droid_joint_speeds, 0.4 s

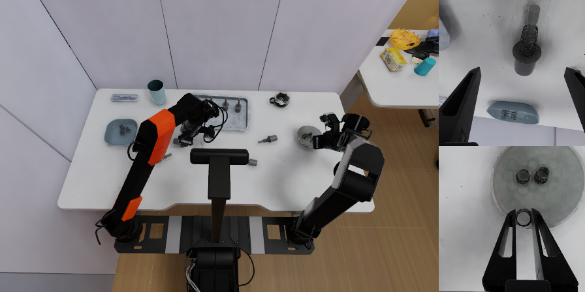R joints -27 92 -51 15 27 -29, 326 -404 81, 59 18 -79, 21 -98 -7, 14. L joints -42 132 -122 79 24 54, 340 129 53, 18 34 -92, -98 11 -16, 74. Camera -163 -8 873, 49 -1 -87, 1 -100 2

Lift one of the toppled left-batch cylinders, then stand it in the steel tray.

[-0.01, 0.01, 0.00, 0.00, 0.01, -0.01, 1.00, 0.00, 0.00, -0.01, 0.01, 0.00, 0.00, 0.19]
